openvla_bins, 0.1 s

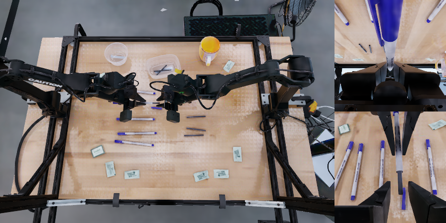R -31 -36 912, -76 18 62, 2 -95 31, 19. L -95 -36 914, 77 21 61, 1 -95 31, 8. Camera 972, -1 -31 -95

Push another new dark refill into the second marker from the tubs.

130 128 128 128 128 128 65 128 128 128 128 128 128 0
